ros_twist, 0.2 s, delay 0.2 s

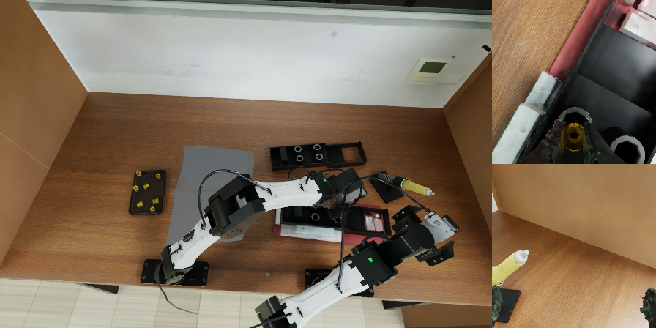R 114 -444 246, 48 -85 -21, -87 -50 1, 94. L 230 -259 89, 21 -48 -85, -91 -41 0, 15. Camera -145 38 925, 52 1 -85, 5 -100 2

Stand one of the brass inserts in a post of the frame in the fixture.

right_twist: {linear: {x: 0.000, y: 0.000, z: 0.000}, angular: {x: 0.00, y: 0.00, z: 0.00}}
right_gripper: {position: 0.094}
left_twist: {linear: {x: 0.002, y: -0.004, z: -0.007}, angular: {x: 0.00, y: 0.00, z: 0.00}}
left_gripper: {position: 0.000}
